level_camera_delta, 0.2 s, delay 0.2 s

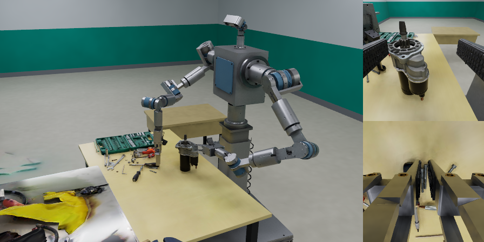R -137 926 1830, -3 100 2, -10 2 -100, 9. L 97 759 1741, -36 17 92, 93 0 37, 91. Camera 968, 0 34 94, 100 0 0

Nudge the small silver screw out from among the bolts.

R496511499500500500491 L501502499500500500502
